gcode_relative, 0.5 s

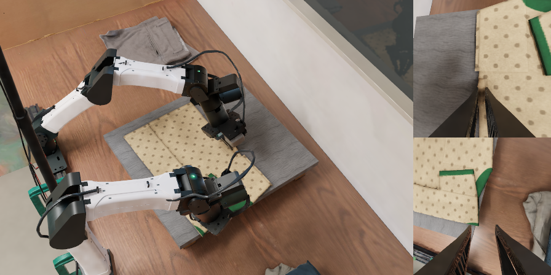R 310 -270 173, 30 18 -94, 35 -93 -6, 39. L 483 -54 106, 22 -46 -86, -97 -15 -16, 11. Camera 26 -756 1221, 29 54 -79, 88 -47 0

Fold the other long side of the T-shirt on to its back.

T1 G91 G1 X-34.6 Y-76.6 Z55.4 A1.3 B-9.2 C-7.0 S40.0
T2 G91 G1 X0.0 Y0.0 Z0.0 A0.0 B0.0 C0.0 S0.0
